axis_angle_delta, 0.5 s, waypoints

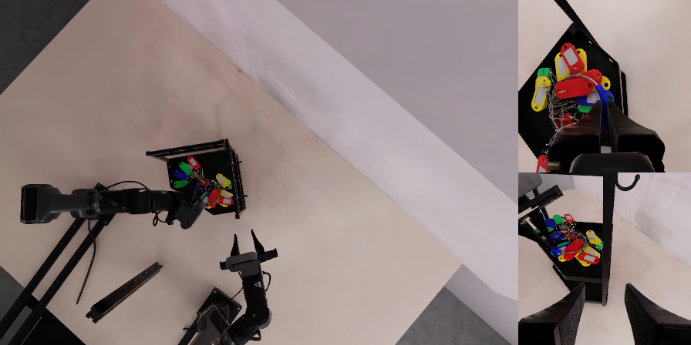R 284 -173 274, 48 68 -55, 82 -58 0, 43. L 261 5 220, 27 -37 -89, -96 -8 -25, 5. Camera 409 -116 1264, 5 4 -100, 66 -75 0

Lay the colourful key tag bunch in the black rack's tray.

right gripper: 4.4
left position: 0.2 -0.6 -2.9; rotation: -0.39 -0.34 -0.86 7.8; gripper: 0.0
